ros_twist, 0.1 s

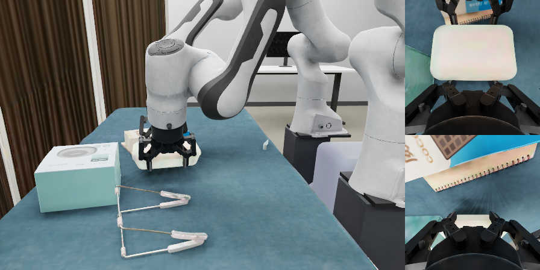R 563 62 49, -8 45 -89, -99 -17 0, 85. L 542 197 45, 6 -37 -93, -98 -18 1, 81. Camera 467 909 360, -2 -95 -31, -100 2 0

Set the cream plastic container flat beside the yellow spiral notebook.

right_twist: {linear: {x: -0.022, y: 0.061, z: -0.042}, angular: {x: 0.00, y: -0.01, z: -0.04}}
right_gripper: {position: 0.085}
left_twist: {linear: {x: -0.018, y: 0.062, z: -0.041}, angular: {x: 0.04, y: 0.01, z: -0.06}}
left_gripper: {position: 0.081}
